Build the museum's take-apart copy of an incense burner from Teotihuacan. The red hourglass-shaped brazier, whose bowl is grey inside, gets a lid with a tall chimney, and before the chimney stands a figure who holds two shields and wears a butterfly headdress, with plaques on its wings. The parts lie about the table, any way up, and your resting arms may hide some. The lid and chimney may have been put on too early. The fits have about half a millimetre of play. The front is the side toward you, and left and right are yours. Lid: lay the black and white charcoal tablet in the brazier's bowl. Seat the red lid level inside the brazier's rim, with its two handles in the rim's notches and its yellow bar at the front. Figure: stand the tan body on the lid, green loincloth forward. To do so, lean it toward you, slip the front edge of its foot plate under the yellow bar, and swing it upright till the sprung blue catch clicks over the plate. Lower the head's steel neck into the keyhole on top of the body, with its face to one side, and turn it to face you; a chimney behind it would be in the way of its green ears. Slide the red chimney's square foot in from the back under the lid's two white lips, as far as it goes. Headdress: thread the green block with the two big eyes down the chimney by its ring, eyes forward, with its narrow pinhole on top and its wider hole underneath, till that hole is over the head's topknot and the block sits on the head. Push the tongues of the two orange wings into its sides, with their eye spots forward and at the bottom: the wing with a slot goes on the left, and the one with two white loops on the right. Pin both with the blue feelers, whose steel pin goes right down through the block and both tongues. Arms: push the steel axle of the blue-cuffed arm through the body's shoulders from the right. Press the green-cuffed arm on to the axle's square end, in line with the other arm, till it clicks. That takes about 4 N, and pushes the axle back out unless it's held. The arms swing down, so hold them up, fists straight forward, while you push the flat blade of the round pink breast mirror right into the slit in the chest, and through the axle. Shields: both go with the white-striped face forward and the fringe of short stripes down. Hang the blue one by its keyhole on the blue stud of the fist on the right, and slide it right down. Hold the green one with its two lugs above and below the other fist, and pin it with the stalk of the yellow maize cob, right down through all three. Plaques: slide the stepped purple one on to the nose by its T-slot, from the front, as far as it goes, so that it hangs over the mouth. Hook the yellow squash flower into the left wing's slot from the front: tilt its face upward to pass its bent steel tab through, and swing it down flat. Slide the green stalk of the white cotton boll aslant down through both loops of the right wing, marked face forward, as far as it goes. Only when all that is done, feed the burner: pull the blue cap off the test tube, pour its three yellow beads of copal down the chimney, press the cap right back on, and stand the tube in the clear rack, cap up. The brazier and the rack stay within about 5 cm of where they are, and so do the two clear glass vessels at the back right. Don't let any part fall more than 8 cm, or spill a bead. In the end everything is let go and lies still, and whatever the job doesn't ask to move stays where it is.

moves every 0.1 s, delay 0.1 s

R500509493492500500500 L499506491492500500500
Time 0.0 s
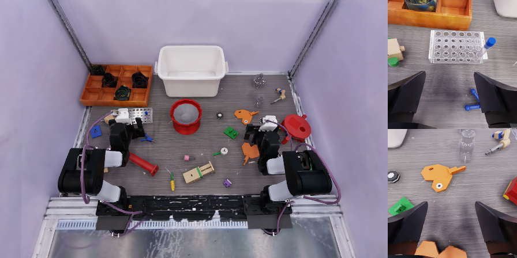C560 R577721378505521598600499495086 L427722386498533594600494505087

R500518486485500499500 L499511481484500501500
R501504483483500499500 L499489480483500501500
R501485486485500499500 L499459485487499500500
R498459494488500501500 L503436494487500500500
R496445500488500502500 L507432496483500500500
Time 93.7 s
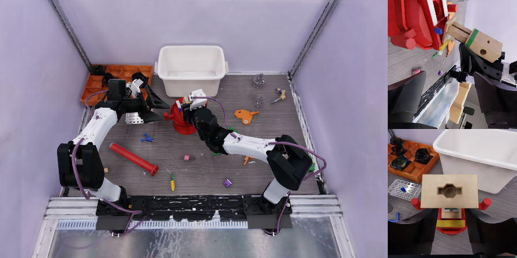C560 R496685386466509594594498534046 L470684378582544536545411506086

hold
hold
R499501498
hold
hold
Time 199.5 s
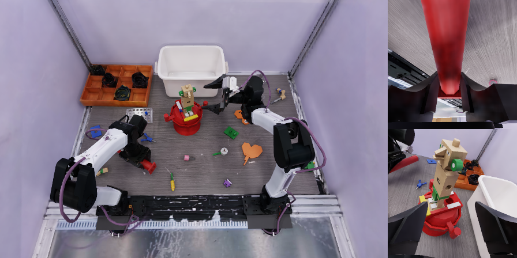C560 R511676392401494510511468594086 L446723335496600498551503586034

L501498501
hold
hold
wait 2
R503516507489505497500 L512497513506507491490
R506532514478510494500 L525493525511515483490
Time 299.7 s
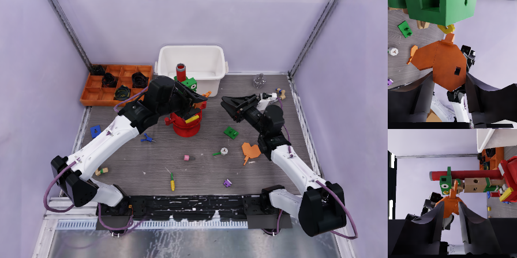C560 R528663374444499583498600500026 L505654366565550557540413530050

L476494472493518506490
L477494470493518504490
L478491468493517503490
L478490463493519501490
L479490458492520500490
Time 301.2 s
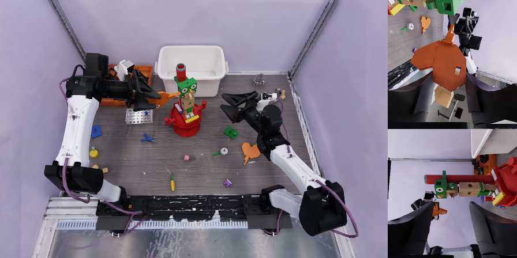C560 R527668377451507587513599500069 L467645363588540526538408510050

R464500503513512442517 L482515520494499487490
R467498498515511439507 L504509510496503490490
R473503495515511437500 L520503496497506492490
R477506493515510436500 L524498490496508493490
R481506489515509435500 L516498489495505494490
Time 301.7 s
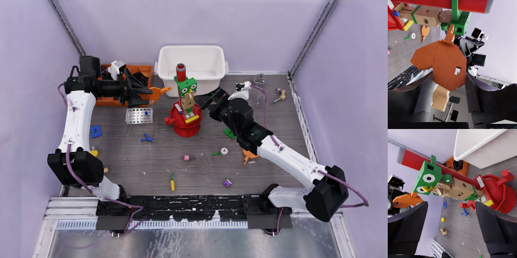C560 R506665374461518591570570516086 L463650371590534528532406512050

R484502485516508435500 L510496489495504494490
R482495479515505442500 L507497489495503495490
R481489474515502449500 L507498488494504495490
R484488476512501463500 L507498487494504495490
R488488480509500474500 L507498487494504495490
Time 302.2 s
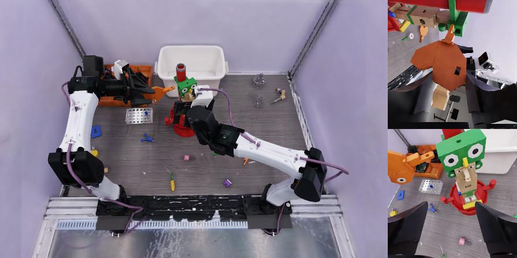C560 R491664365471522593595514527086 L464650371590533527531406511050

R499490489506502483500 L506499488494503495490
R505491496504503489500 L504499490495502497490
R508491498502503493500 L502498492497501498490
R506492498502502495500 L501496494
R505491498501502496500 L500496496
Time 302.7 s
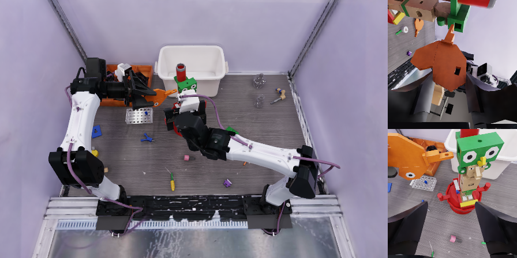C560 R490664363473521594596502527086 L466650369592531523528405516050

R504491498501502497500 L500499498
R503493497
R502497497 L500502502
R501502498 L500502502
L500502502
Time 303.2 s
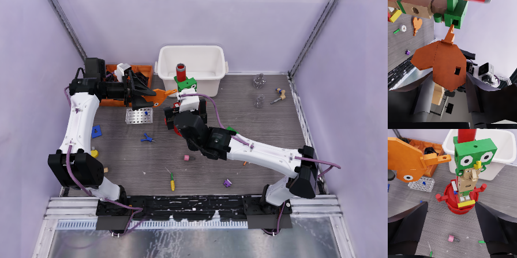C560 R491662363476521595597499525086 L466649368592530523527405515050

L499502502
L499502502
L499502502
L499502502
L499502502
L501502502
L502502503
L503502504
L504502505
L504502506
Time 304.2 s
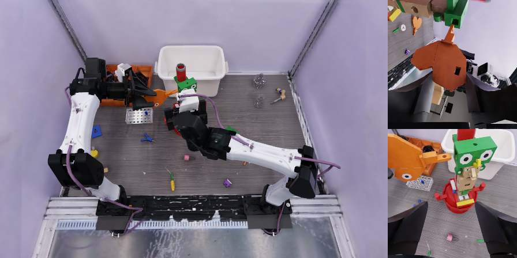C560 R491662363476522595597498525086 L467649368593530522527405516050

L503502507
L503502508
L503503508
L502503508
L501504508
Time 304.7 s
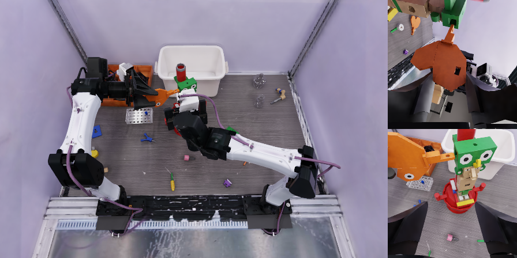C560 R491662363476522595597498525086 L468648368593530522527405516050

L500504507
L500505507
L500505507
L500505506
L500504505
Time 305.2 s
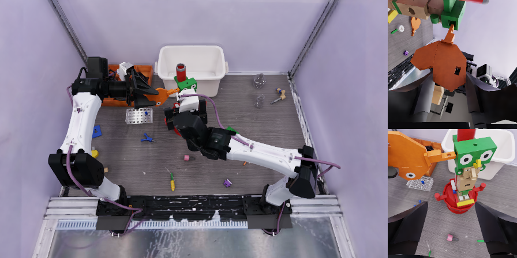C560 R491662363476521595597498525086 L468648369593530523527405515050

L500504504
L500502502
hold
hold
hold
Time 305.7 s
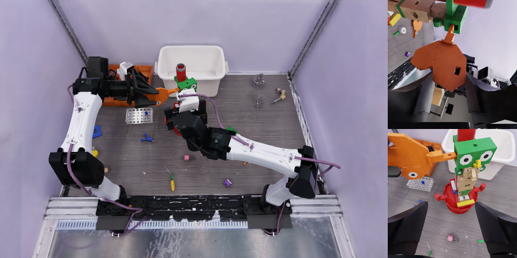C560 R491662363476521595597499525086 L468649370592531523528405516050

hold
L501500499
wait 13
L498498499
L497497499
L497498499
L497497499
L498497499
L498497499
L498497499
L498497499
L498497499
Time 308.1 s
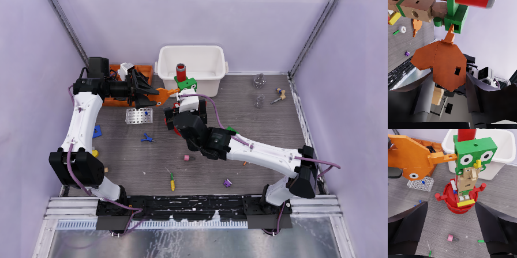C560 R491662363476521595597499525086 L468650369592531523528405517050

L499497500
L499496500
L499497501
L499498501
hold
